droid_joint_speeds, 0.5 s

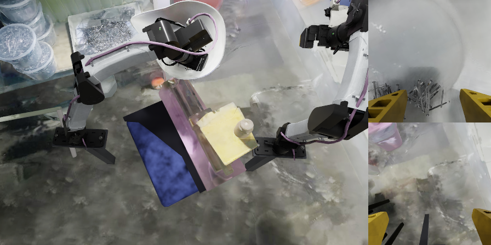R joints -13 78 97 -83 -6 -11, 279 -449 304, 45 -1 -89, -2 -100 0, 94. L joints -67 122 132 -73 -19 -38, 240 -34 246, 47 -27 -84, -43 -90 5, 59. Camera -262 -20 969, 34 1 -94, 5 -100 1

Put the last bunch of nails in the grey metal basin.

[0.00, 0.00, 0.00, 0.00, 0.00, 0.00, 0.00, -0.04, -0.12, 0.15, -0.25, -0.08, 0.07, 0.37]
